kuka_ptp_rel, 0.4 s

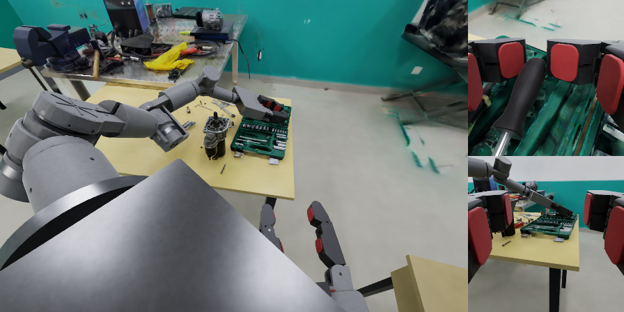R joints 102 -72 -11 108 -86 -51 -86, 380 113 206, 66 75 3, 75 -66 -1, 106. L joints -128 -62 104 -48 -84 43 65, 891 463 50, 77 -44 -46, -52 -86 -4, 2. Torso joints 461. Base. Head 46 48. Camera 118 44 675, 47 48 -75, 71 -70 0

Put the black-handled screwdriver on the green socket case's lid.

R: GRIP(105.4)
L: PTP_REL {A1 -0.46, A2 -0.56, A3 -0.61, A4 1.76, A5 -0.65, A6 0.19, A7 1.99}
L: GRIP(0.0)
